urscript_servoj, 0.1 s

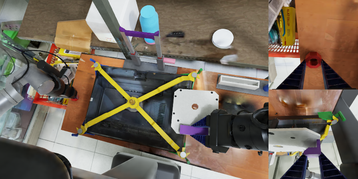R joints -1 -93 21 -115 -127 55 -1, 211 -241 211, -7 59 -80, -100 -4 5, 28. L joints -22 58 -37 -92 56 72 58, 287 342 15, 0 0 -100, 4 -100 0, 38. Camera 179 -173 854, 22 23 -95, 18 -96 -20
servoj([-0.0151, -1.6300, 0.3693, -2.0093, -2.2107, 0.9574, -0.0122]) # right
rq_move(186) # right
servoj([-0.3791, 1.0178, -0.6517, -1.6127, 0.9814, 1.2582, 1.0062]) # left
rq_move(162) # left

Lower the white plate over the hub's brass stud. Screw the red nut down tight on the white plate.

servoj([-0.1408, -1.5646, 0.4311, -2.0722, -2.1241, 0.9859, 0.1349]) # right
rq_move(255) # right
rq_move(255) # left
